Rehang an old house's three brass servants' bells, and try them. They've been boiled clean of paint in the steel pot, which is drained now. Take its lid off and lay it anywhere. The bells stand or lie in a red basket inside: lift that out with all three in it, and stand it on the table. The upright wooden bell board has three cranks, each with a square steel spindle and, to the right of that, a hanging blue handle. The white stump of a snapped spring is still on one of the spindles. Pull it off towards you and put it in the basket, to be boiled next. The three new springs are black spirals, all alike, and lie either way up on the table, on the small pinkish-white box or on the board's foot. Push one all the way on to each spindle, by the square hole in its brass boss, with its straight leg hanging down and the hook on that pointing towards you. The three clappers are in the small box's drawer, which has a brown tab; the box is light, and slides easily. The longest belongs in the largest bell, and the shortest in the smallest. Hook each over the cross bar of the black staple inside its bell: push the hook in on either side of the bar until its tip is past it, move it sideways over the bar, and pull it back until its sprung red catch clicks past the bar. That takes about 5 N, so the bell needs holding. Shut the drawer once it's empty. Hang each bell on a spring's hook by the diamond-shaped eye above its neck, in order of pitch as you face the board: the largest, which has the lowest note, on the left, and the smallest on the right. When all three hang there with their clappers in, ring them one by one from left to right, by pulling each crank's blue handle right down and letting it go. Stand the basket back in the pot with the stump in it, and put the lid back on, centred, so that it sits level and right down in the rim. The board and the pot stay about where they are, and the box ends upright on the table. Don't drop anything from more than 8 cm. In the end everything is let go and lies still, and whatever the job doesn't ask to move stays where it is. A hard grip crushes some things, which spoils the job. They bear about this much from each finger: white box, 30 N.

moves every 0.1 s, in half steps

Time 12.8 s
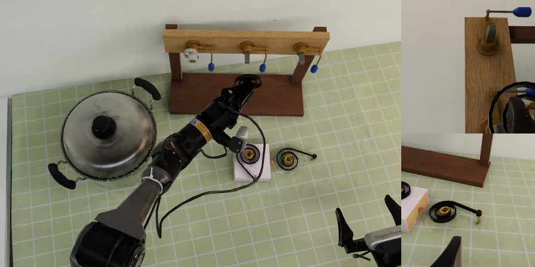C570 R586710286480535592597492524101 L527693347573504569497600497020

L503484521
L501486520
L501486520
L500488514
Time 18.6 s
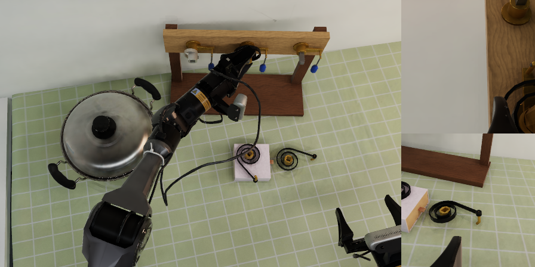C570 R586710286480535592597492524101 L526688363573498568501600502041

L502510498
L497508492
L494508485
L491504480
L487490478
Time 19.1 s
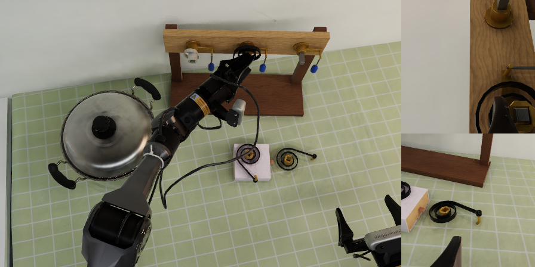C570 R586710286480535592597492524101 L526692361573501568500600499041

L486480474
L486480474
L489482480
L488484482
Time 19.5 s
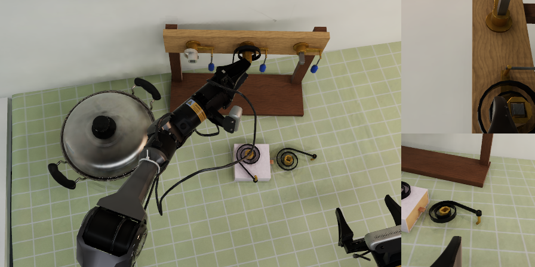C570 R586710286480535592597492524101 L524692357574500568500600499041

L488484484
L488484482
L490484482
L490484482
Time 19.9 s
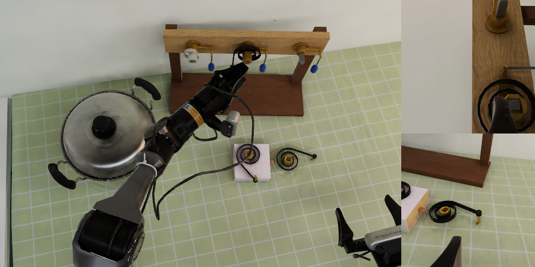C570 R586710286480535592597492524101 L523692355574500568500600499041

L492484485
L493484491
L495484495
L496486497
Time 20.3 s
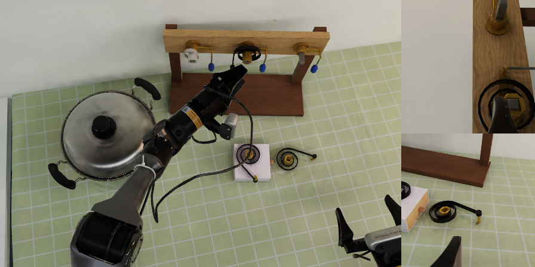C570 R586710286480535592597492524101 L522691354574500568500600499041

L496486497
L496486497
L498488498
L498492498
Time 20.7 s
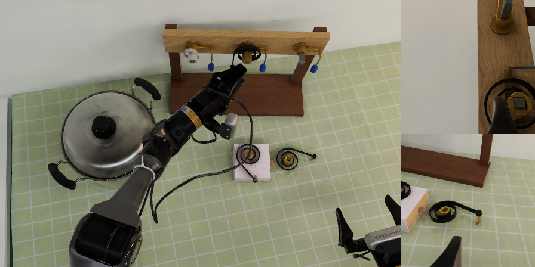C570 R586710286480535592597492524101 L522690353573499568501600501041

hold
hold
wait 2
L505510493488494498500
L509518483477490495500
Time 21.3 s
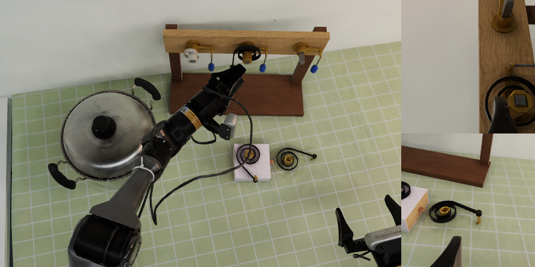C570 R586710286480535592597492524101 L521690353572500570501600499041

L509530477465486491500
L514538472457484488500
L513542470453484487493
L511542469451482487493
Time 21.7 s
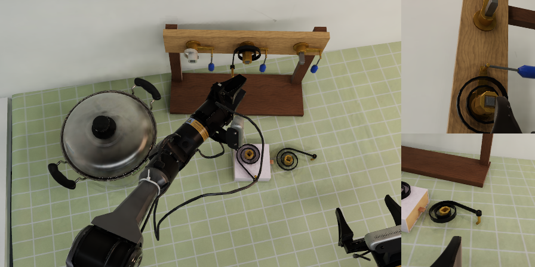C570 R586710286480535592597492524101 L522695348565511575508597478037

L509542469451482487500
L509542467453482487500
L509544465451482487500
L510544463451482487500
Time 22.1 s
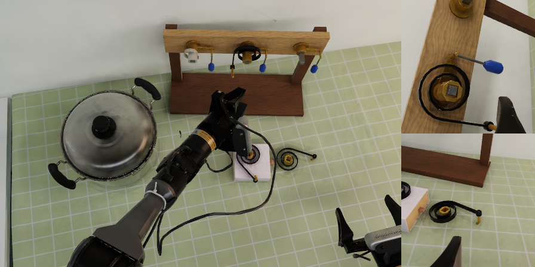C570 R586710286480535592597492524101 L523700343558526577518588456035

L508542463451482487500
L508542461451482487500
L508544461451482487500
L508544459453482487500
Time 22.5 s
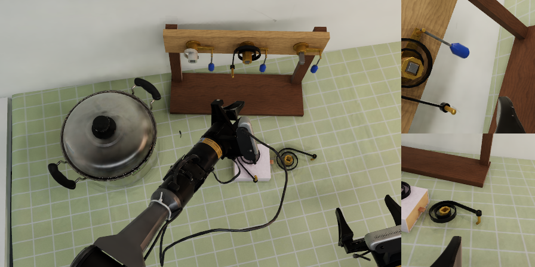C570 R586710286480535592597492524101 L523706337552541575530573439035

L508544459454482485500
L510542459454482485500
L510542459451482487500
L510540457451484487500
